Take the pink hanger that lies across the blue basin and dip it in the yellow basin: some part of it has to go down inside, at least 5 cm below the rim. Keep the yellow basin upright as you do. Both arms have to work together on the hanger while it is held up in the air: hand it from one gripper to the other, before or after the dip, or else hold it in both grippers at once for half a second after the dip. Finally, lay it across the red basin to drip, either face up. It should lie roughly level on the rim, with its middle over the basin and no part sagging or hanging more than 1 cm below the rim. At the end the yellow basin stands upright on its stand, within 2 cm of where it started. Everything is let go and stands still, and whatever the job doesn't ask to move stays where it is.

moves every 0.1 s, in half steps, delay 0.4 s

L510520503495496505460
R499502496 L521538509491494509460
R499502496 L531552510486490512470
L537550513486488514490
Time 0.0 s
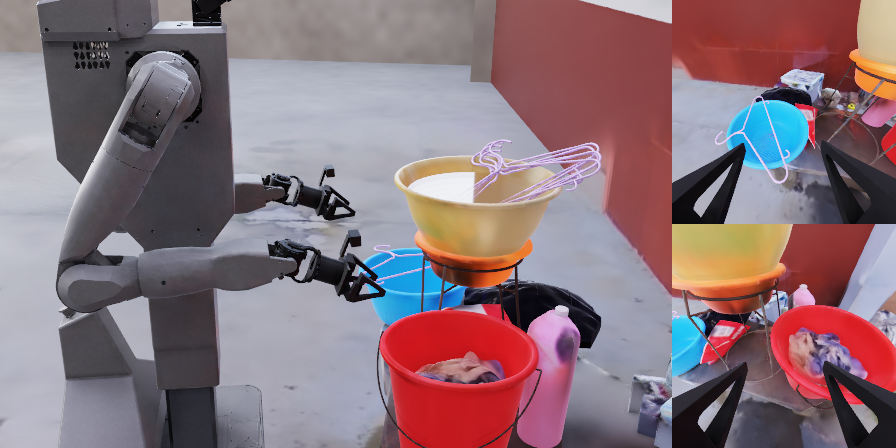C521 R523682638593535513514500401089e365671622 L509679761593533515515501401090e352672732 E500558

L536554515486488514500e552518501
L537554513486490514500e551518509
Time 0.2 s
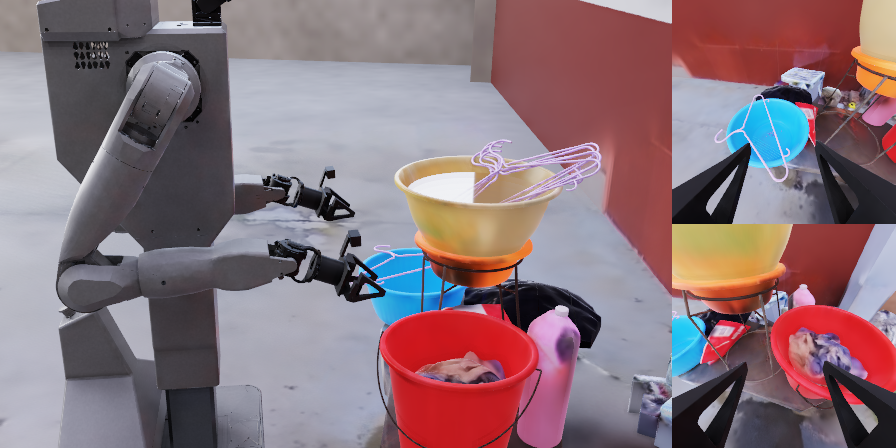C521 R523682638593535513514500401089e365671622 L510682761592535515516500401066e354672732 E500558

L536556515488490515500
L537554513486490514500
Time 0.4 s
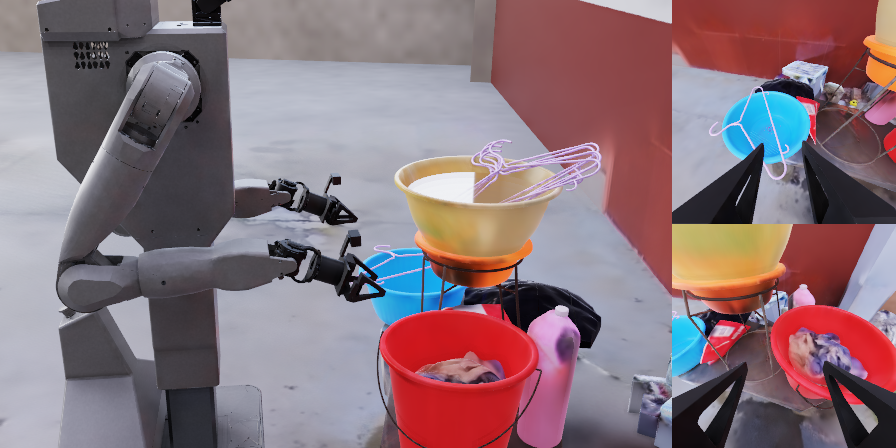C521 R523682638593535513514500401089e365671622 L512687762590541516519497402045e358674730 E500558

L539554509484488514500e559514499
L537554513484488514500e557512509
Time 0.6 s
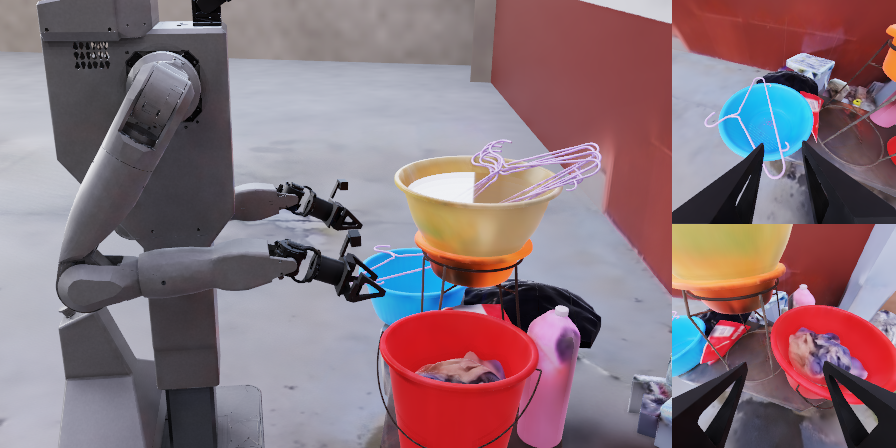C521 R523682638593535513514500401089e365671622 L516693763587546518524493403045e363675729 E500558

L536554517486490514500
L537552513488490515500
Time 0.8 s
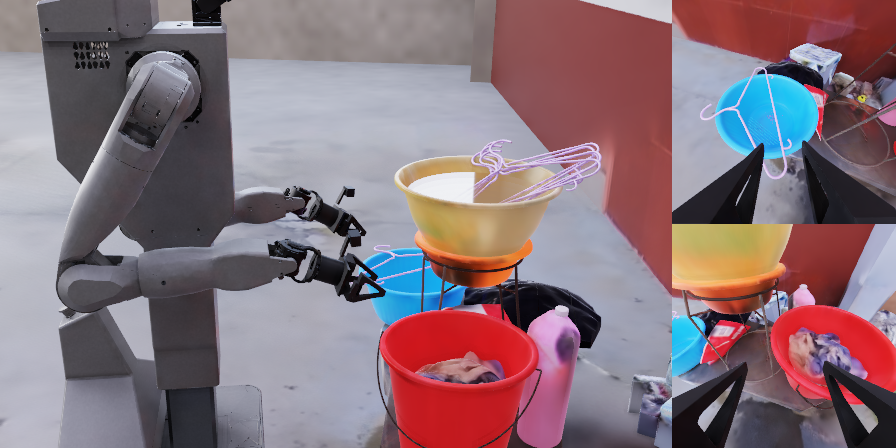C521 R523682638593535513514500401089e365671622 L518699765583552519528491404045e367677729 E500558

L528530506491494509500e537506513
L524524499491496505500e529506524
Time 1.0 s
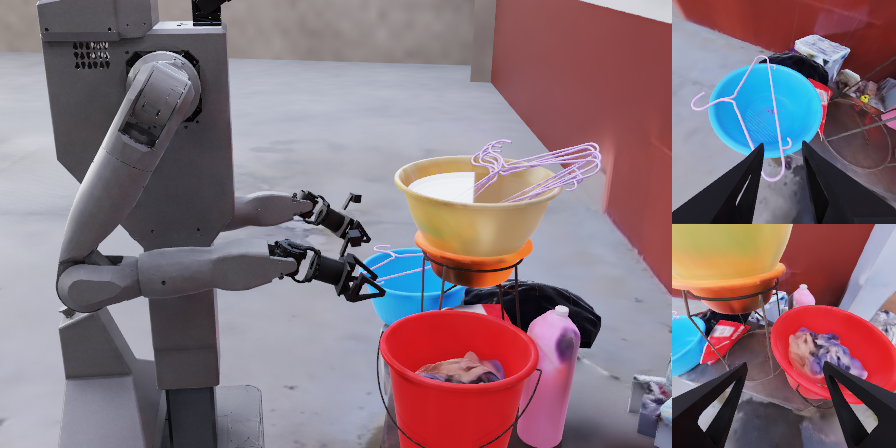C521 R523682638593535513514500401089e365671622 L521706766580557520533487407045e373678728 E500558

L519526510493496507500
L518534514495494509500
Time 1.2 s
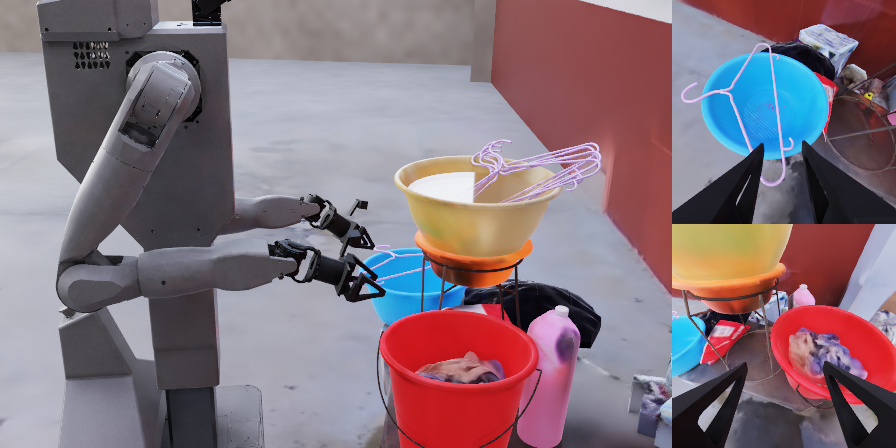C521 R523682638593535513514500401089e365671622 L524712768576562520537485408045e378679729 E500558

L520518504493494505500
L518510500494496503500e519502527
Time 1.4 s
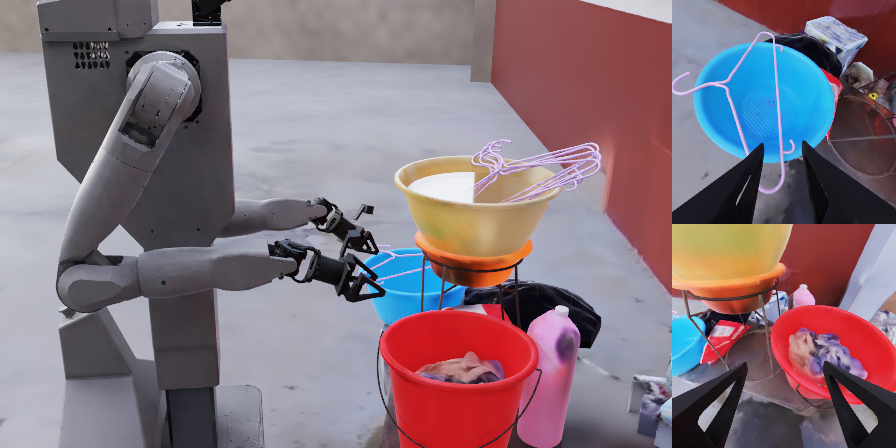C521 R523682638593535513514500401089e365671622 L527715767573565519540482410045e382680729 E500558

L514512500494496503500e512502536
L511514511499500504500
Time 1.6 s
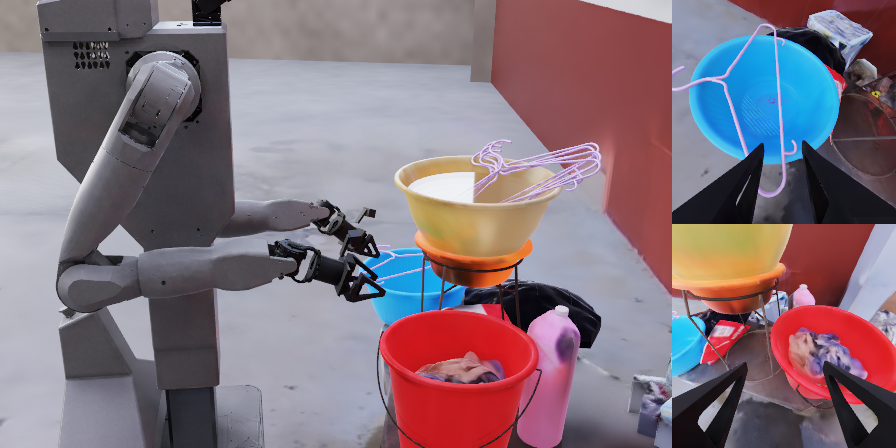C521 R523682638593535513514500401089e365671622 L527719769571568520542483411045e384680730 E500558

L510510513499498504500
L512508503
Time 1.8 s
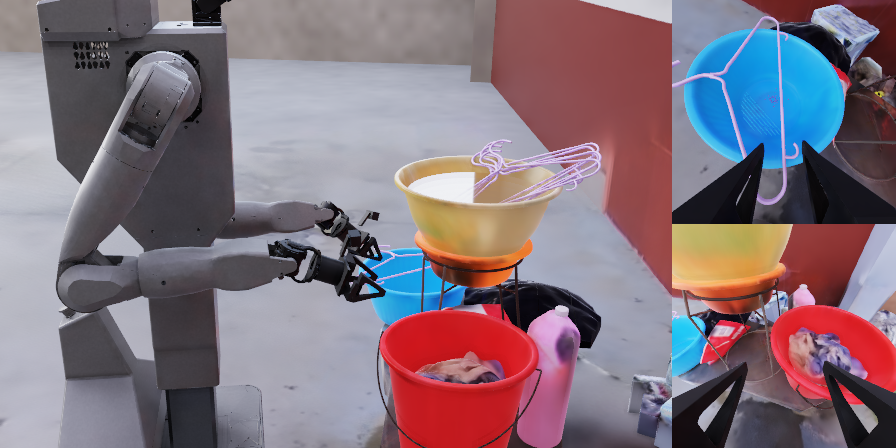C521 R523682638593535513514500401089e365671622 L529721769569570520544481412045e387680731 E500558

L514506502496496501500e514500520
L510506501e511500526
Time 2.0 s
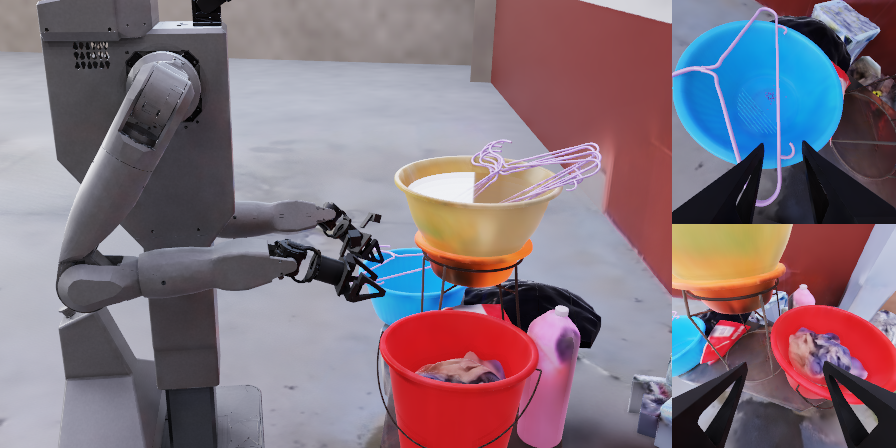C521 R523682638593535513514500401089e365671622 L530723768568571519544481413045e387680734 E500558

L507502505
L505496507
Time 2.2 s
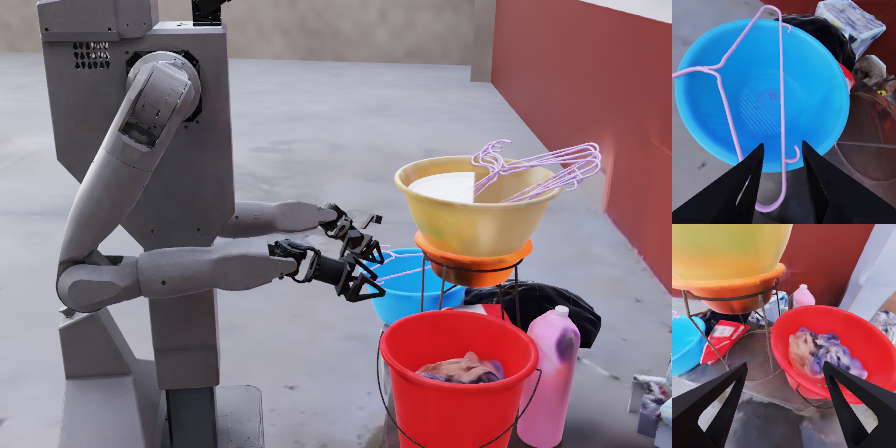C521 R523682638593535513514500401089e365671622 L531724770567572519545481413045e388680735 E500558

L504496502
L504496501
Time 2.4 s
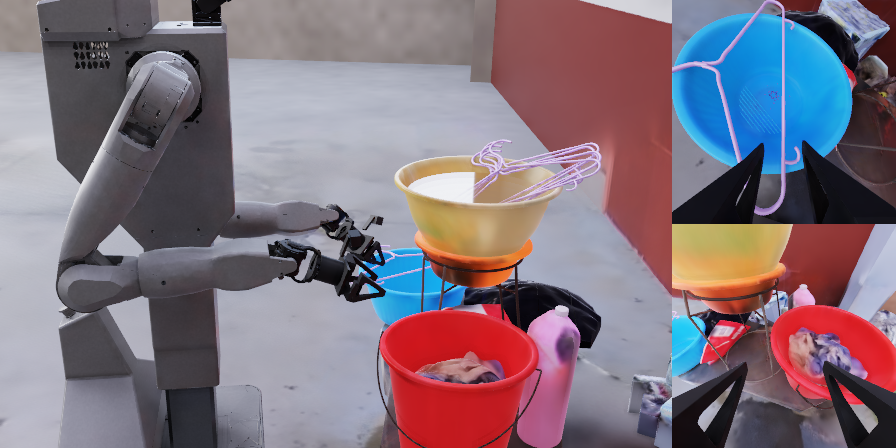C521 R523682638593535513514500401089e365671622 L531725770566573519547480414045e389681736 E500558

L504496501
L504496501
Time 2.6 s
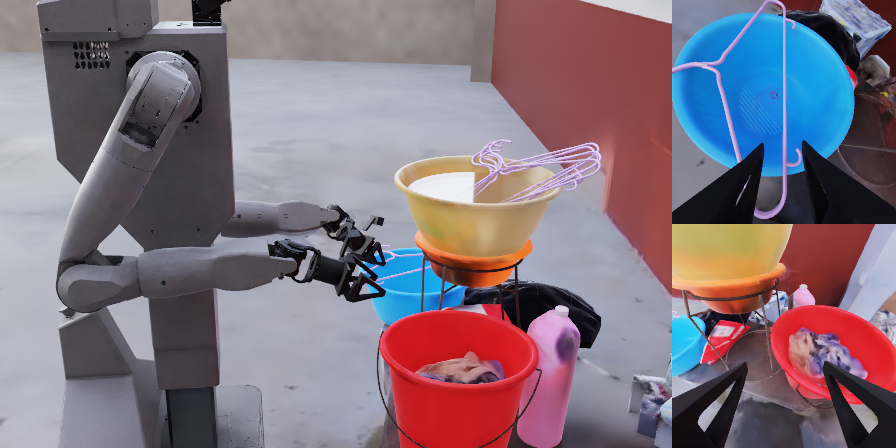C521 R523682638593535513514500401089e365671622 L531726771566573520547481414045e389681737 E500558

L504496501
hold
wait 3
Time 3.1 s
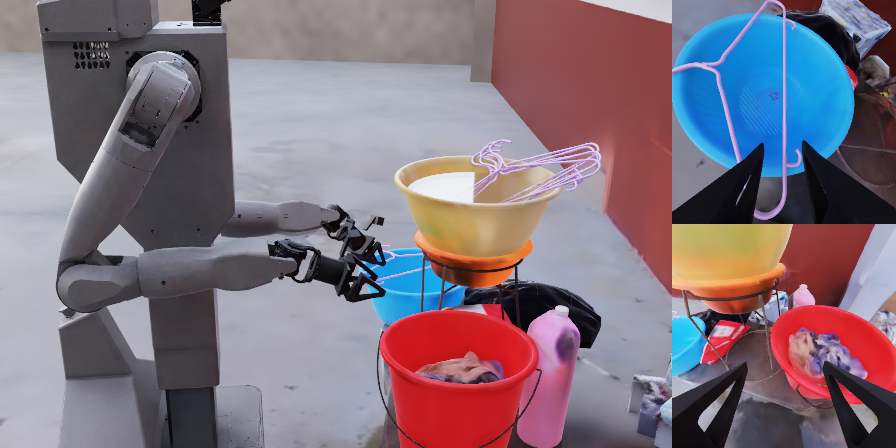C521 R523682638593535513514500401089e365671622 L531725771566573520547480414045e390681737 E500558

L512510502
L522522505
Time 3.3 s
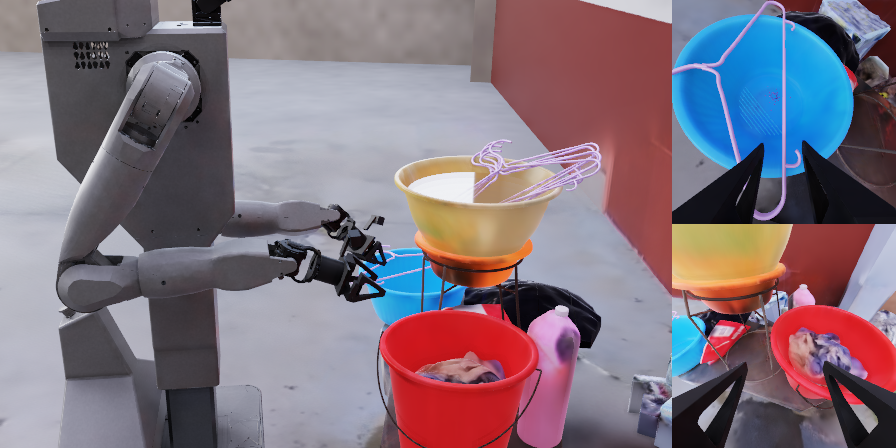C521 R523682638593535513514500401089e365671622 L532725771566573519547480414045e390681738 E500558

L535532508
L541534509
L543536509500500502500e545498528
Re502500486 L541536511e543498528
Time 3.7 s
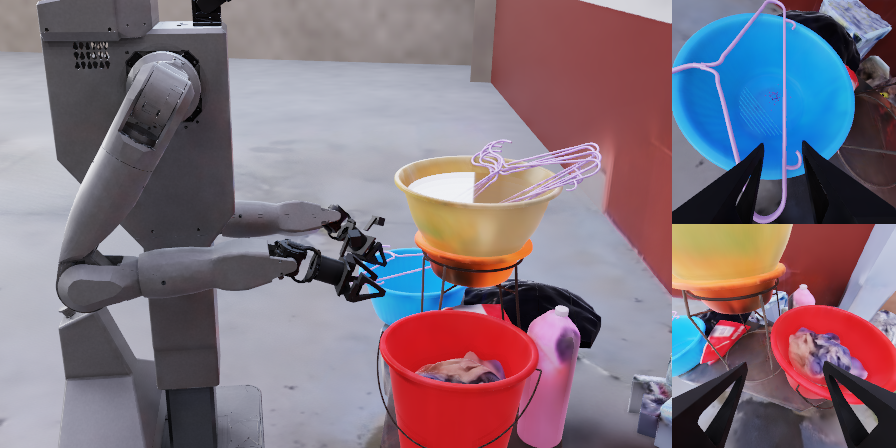C521 R523682638593535513514500401089e365671622 L533727771566573519547480414045e391681738 E500558

Re502500484 L534528514
L527524513
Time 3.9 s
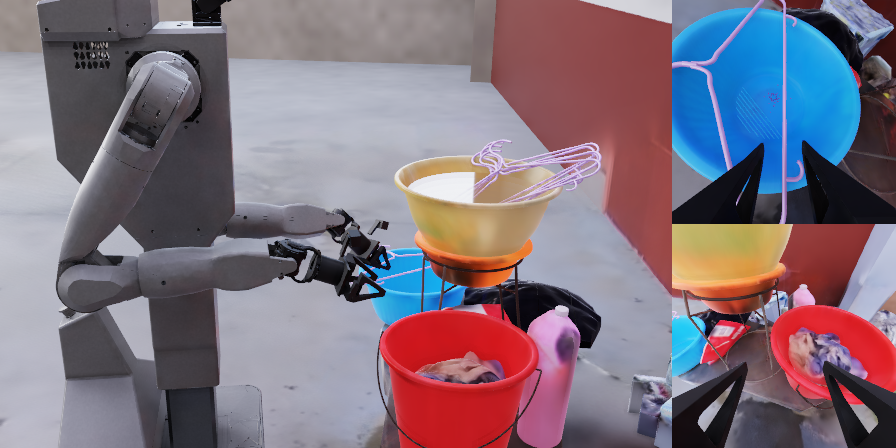C521 R523682638593535513514500401089e365671622 L536730772566573519548480414045e394681739 E500558

L515514506500500498460
L506504503500500500460
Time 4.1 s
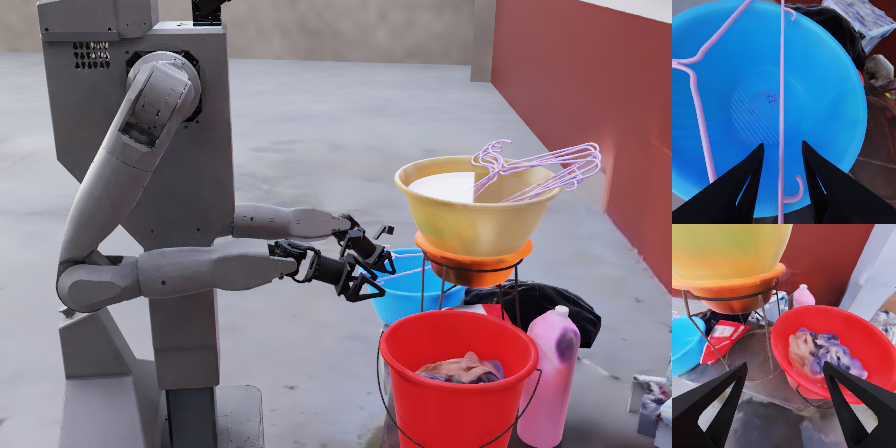C521 R523682638593535513514500401089e365671622 L540734772565574518547480414045e399681741 E500558

L500500502502500500469
L498500500502500500489
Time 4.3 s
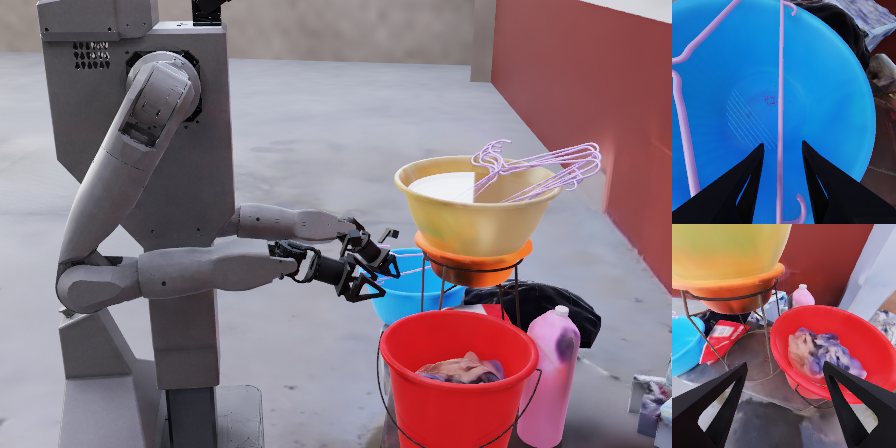C521 R523682638593535513514499401089e365671620 L543737773565574518548480414045e402680743 E500558

L498500500502500500494
L498502502500502500494
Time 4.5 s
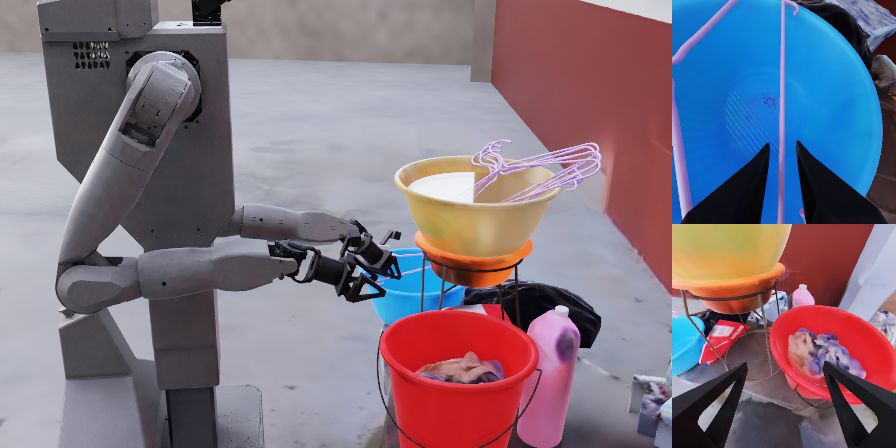C521 R523682638593535513514499401089e365671620 L544738774565573519548479415021e404680743 E500558

L500500500500502500494
R501484504501500496500 L500478502
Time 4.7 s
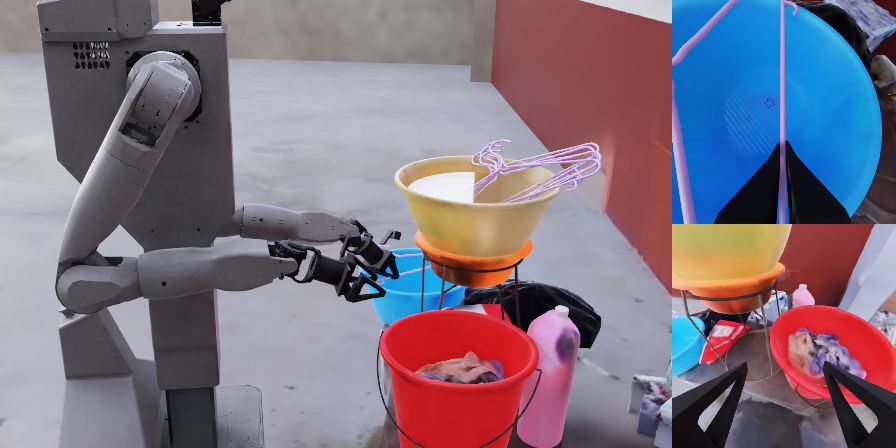C521 R523682638593535513514499401089e365671620 L545738774565573518548479415006e404680743 E500558

R503470508503498494500 L500456500
R504446517505496489460 L501418494
R505426523506496485460 L499396490499500496494
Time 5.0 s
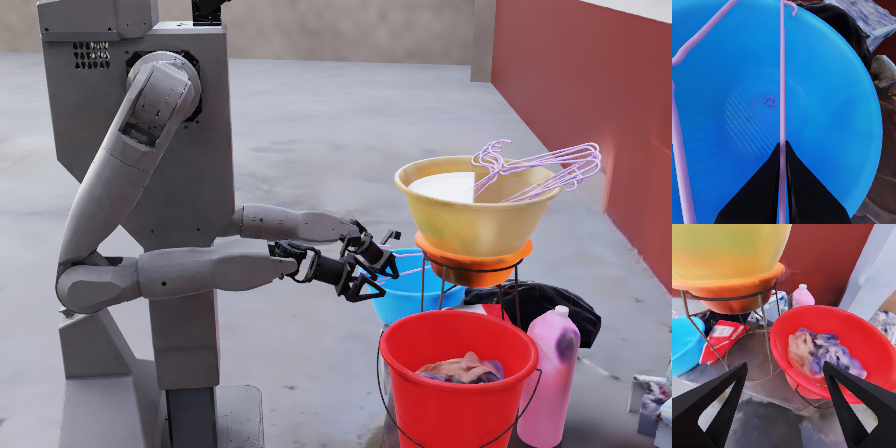C521 R523682638593535513514500401089e365671620 L545738774566573519547479414006e404680744 E500558

R505414527506496483470 L497386479500502488494
R506410529506496483491 L492390465502506484494
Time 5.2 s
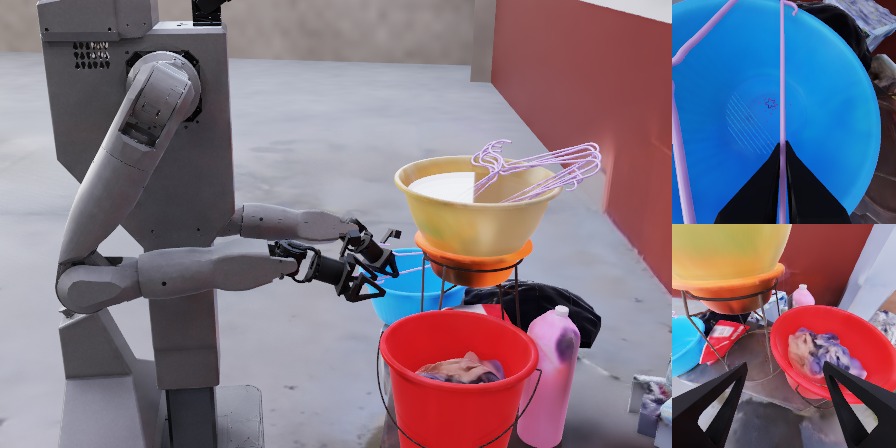C521 R523682638593535513514500401089e365671620 L544736774565573519547480414006e403680744 E500558

R509406527506496481500 L483396456502508482494e457500507
R508406529508496481500 L482400451503508480494e454500512
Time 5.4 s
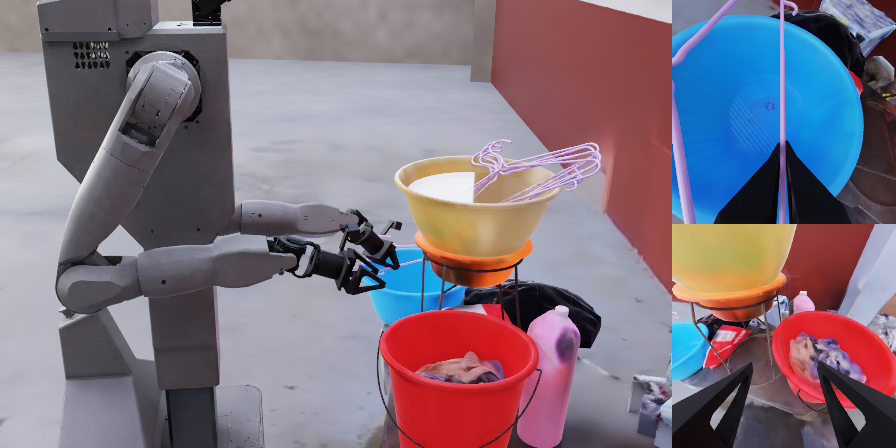C521 R523676640594531514515501401065e365671620 L545727774565573519547481414006e403680743 E500558

R508408529508494481500 L484398450503510480494
R508408529508494481500e527510497 L485394460505508478494
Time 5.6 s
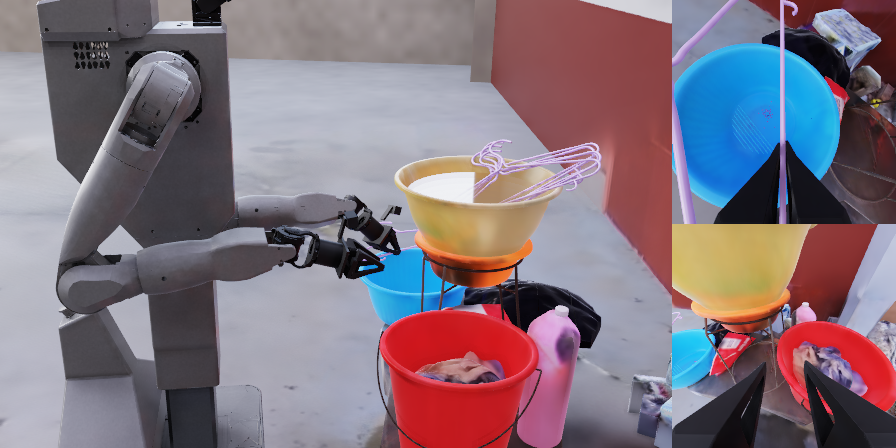C521 R524669642595526516516501401044e365671620 L545715772569570519545479413006e401680742 E500558

R509408527506496481500e529512496 L485392458505508478494
R509406527507496479500 L485394456505508478494
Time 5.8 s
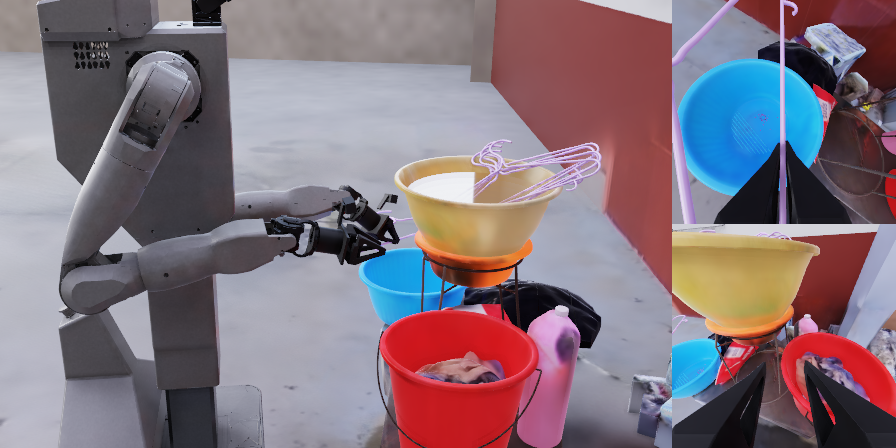C521 R524660645596520518518502402045e367672621 L543705767573565518542477412006e397681742 E500558

R509406525507496479500 L484396450503510478494e477496521
R507406525506496481500 L486394454503510478494e480496528
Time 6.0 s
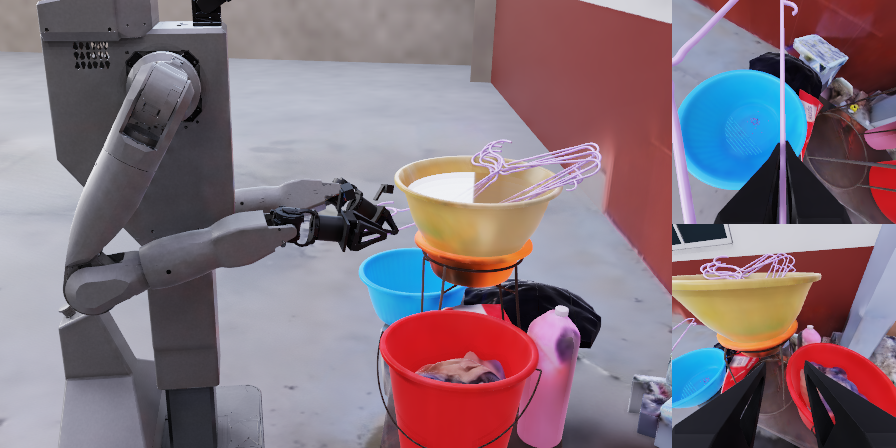C521 R525652648597513520520505402045e368672622 L542695763578560516537475411006e393680743 E500558

R507406527506496481500 L485394456505510478494
R507406527507496479500 L488392454505508476494
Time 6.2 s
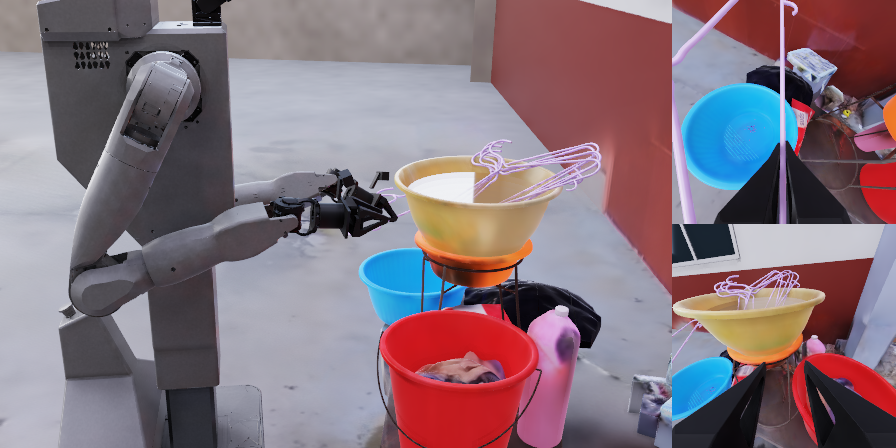C521 R526643651597507522522506403045e371674622 L541684759583554515533474409006e390680743 E500558

R509406527508496481500 L488394448505508474494
R509406525508496481500e558514507 L489396442503510474494
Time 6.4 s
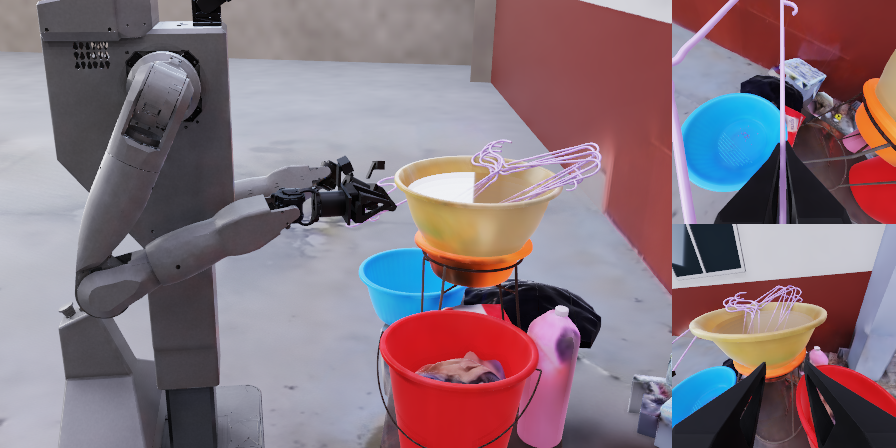C521 R526635654597500524524506403045e374675623 L540674753587547513528473408006e389680744 E500558

R507404525507496479500e562514504 L491398444505510474494
R507406525507496479500 L493396443506510472494
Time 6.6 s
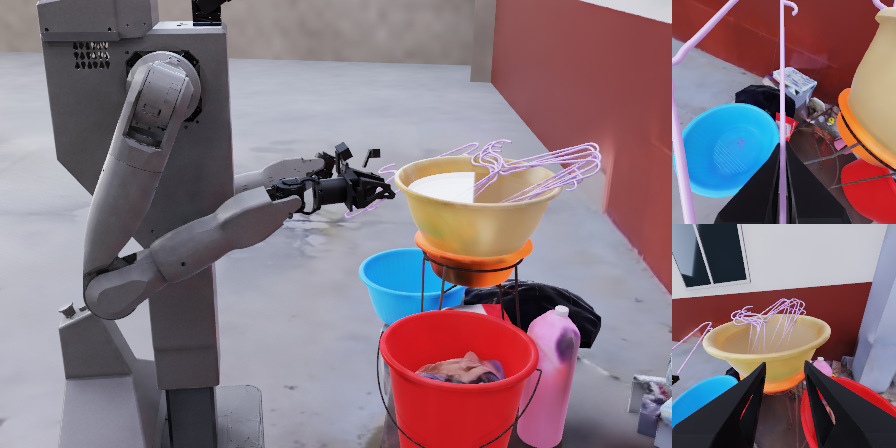C521 R527626657596493526526507404045e378676624 L538663750591540511524473407006e387680746 E500558

R507406523506496481500 L496396437506512470494
R507404525506496481500 L496394437506512470494
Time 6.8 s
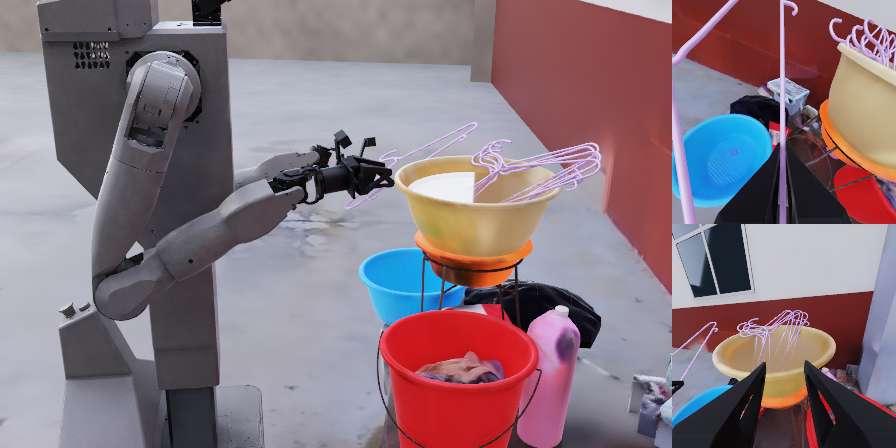C521 R528617659595486526528508404045e382677626 L537653744594532509519472406006e387680746 E500558

R505404525507496479500 L498398433506512469494
R505406527509496479500e579506512 L499400429506512469494
